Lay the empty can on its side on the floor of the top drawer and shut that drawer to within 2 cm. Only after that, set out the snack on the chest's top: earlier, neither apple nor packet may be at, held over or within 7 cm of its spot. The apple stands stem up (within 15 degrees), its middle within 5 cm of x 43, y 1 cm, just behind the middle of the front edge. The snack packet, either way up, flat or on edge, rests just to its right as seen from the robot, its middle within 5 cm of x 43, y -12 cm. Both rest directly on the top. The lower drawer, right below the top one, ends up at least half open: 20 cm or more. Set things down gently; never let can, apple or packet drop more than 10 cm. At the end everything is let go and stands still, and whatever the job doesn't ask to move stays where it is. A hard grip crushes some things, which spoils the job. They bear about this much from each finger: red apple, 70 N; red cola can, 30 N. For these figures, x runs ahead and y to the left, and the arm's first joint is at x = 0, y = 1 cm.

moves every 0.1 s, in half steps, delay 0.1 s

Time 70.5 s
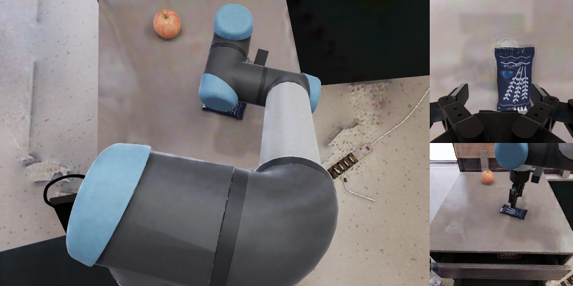C572 R510715356500600500471500404085

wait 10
R495506491
R490512483500498500500
R487520476500496500500
R485520474
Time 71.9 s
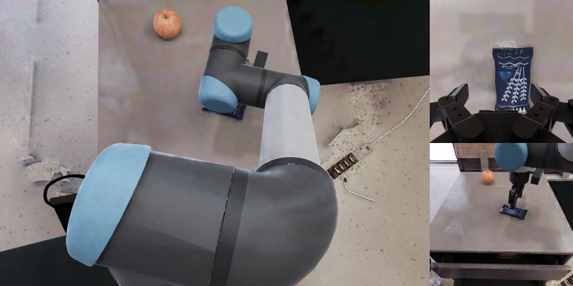C572 R510717354500600500471500404085

R485526476
R486528480
R488530484500496500500
R490532487
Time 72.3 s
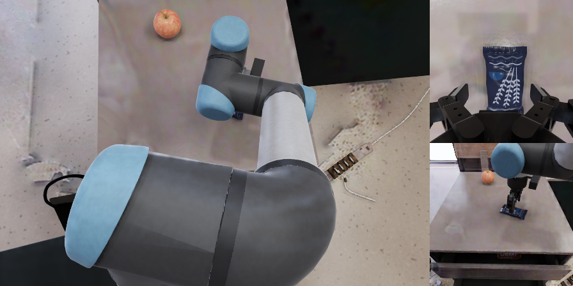C572 R508720352500600500472500404085

R493528489
R495526493
R497524496
R496518498500498500460
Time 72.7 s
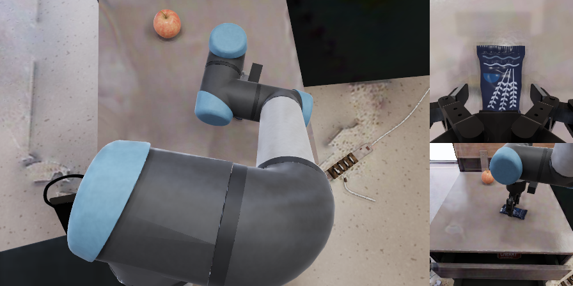C572 R508723351500600500473500404085

R496514498500498500460
R496508498500500500460
R496506500500500500460
R498504500500500500460
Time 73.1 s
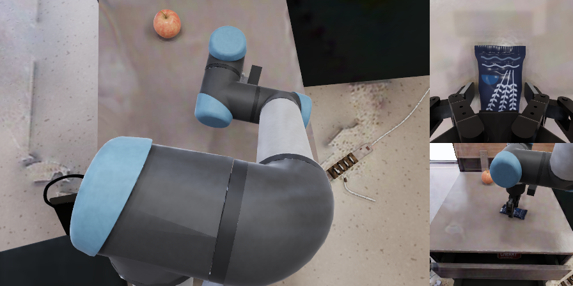C572 R508724350500600500473500404058

R498502500500500500460
R498502498500500500460
R498502498500500500460
hold
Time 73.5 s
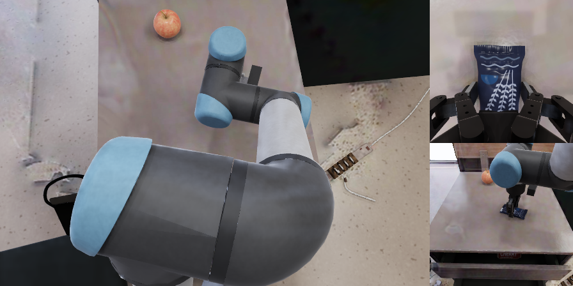C572 R508724350500600500473500404058

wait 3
R498490498
R498478498
R496466498
R498456500
R498448502
R500456504
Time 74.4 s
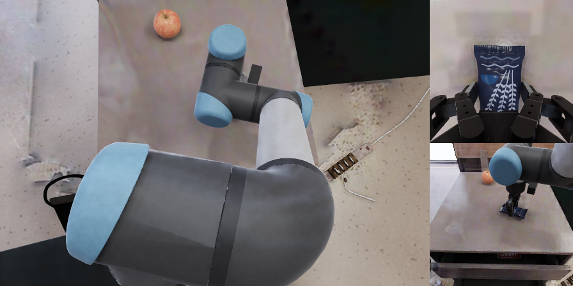C572 R508721350500600499473499404058

R500466504
R499476506
R499484506
R499490506
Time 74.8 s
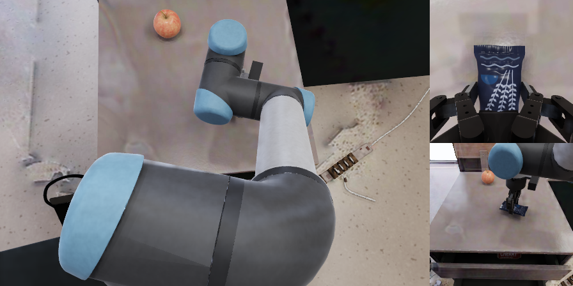C572 R507718350500600499473499404058

R500494504
hold
hold
hold
